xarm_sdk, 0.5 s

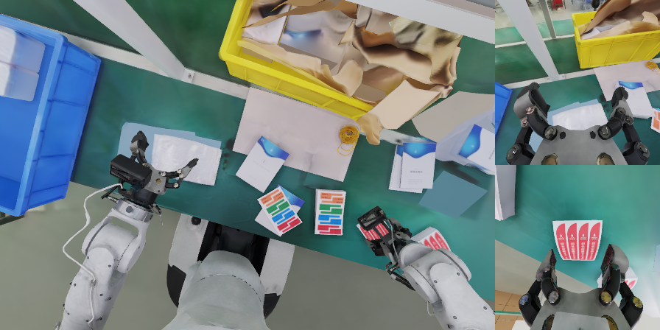R 243 -396 24, 1 0 -100, 78 -62 1, 89. L 349 237 207, 94 -16 -29, -17 -98 -1, 120. Camera 408 65 782, -10 -1 -100, 28 -96 -1
right.set_servo_cartesian([243.5, -395.5, 24.2, 179.6, 0.0, 51.5])
right.set_gripper_position(633)
left.set_servo_cartesian([348.8, 237.4, 207.3, -177.6, -73.4, -12.3])
left.set_gripper_position(850)

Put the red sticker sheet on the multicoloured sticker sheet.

right.set_servo_cartesian([244.7, -396.6, 17.2, 179.5, 0.0, 51.4])
right.set_gripper_position(477)
